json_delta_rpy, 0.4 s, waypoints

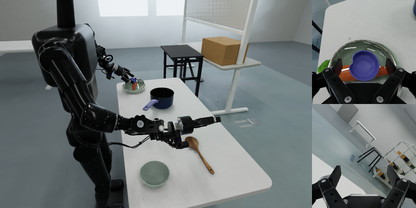R 592 -358 204, 100 6 -3, 6 -72 69, 88. L 304 434 93, 79 2 -61, -14 -97 -20, 86. Camera 223 -918 657, 17 84 -51, 98 -19 0

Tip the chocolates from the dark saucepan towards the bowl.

{"right": {"position": {"x": -0.8, "y": 3.9, "z": 2.8}, "rotation": {"roll": -1.0, "pitch": -0.3, "yaw": 0.5}}, "left": {"position": {"x": 1.0, "y": 0.5, "z": 6.3}, "rotation": {"roll": -0.1, "pitch": -0.5, "yaw": 0.2}, "grip": 1.00}}
